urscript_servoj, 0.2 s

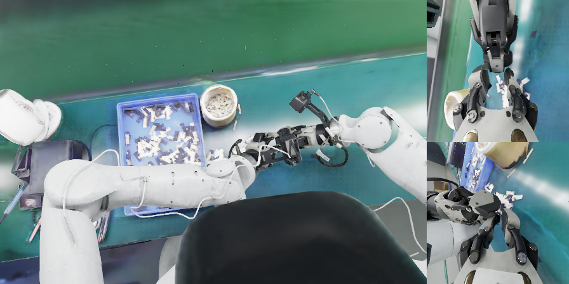R joints -67 -25 55 -100 11 -20 53, 356 -185 88, 13 81 -58, 48 -56 -67, 10. L joints 15 -79 18 -99 52 24 -32, 355 -171 89, 46 -67 -58, -86 -18 -47, 30. Camera 184 29 978, 21 -3 -98, -15 -99 0
servoj([-1.1780, -0.4449, 0.9542, -1.7399, 0.1862, -0.3470, 0.9241]) # right
rq_move(234) # right
servoj([0.2624, -1.3763, 0.3227, -1.7231, 0.9107, 0.4155, -0.5584]) # left
rq_move(192) # left

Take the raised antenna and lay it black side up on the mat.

servoj([-1.1834, -0.4477, 0.9531, -1.7412, 0.1779, -0.3490, 0.9046]) # right
rq_move(255) # right
rq_move(205) # left
